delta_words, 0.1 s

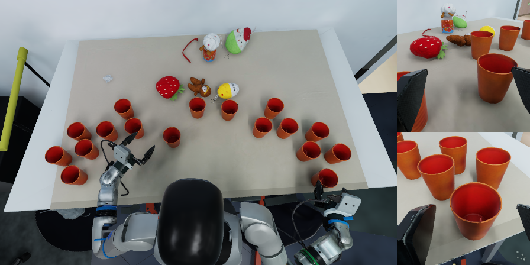R 444 767 113, 26 35 90, 96 0 -28, 82. L -198 758 275, 58 5 81, 82 -1 -58, 81. Camera 872, 0 93 38, 100 0 0

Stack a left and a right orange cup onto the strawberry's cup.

R right 0 L left 36 down 5 away 24 tipnear 6 ccw 17 tipleft 3 open 1
